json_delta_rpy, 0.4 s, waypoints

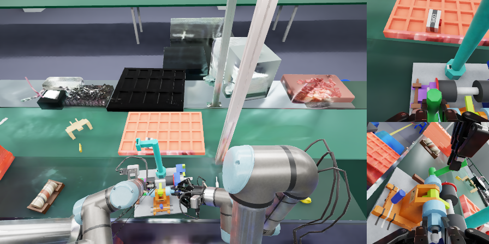R 326 75 78, 27 86 -44, 73 12 68, 23. L 320 218 136, 50 6 -87, 15 -99 2, 20. Camera -59 10 974, 68 4 -73, 5 -100 0

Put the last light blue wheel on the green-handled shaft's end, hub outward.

{"right": {"position": {"x": -1.2, "y": 1.1, "z": 1.1}, "rotation": {"roll": 0.0, "pitch": 0.0, "yaw": 0.3}, "grip": 0.43}, "left": {"position": {"x": -0.2, "y": -0.3, "z": -0.1}, "rotation": {"roll": -0.1, "pitch": 0.1, "yaw": 0.0}, "grip": 0.00}}
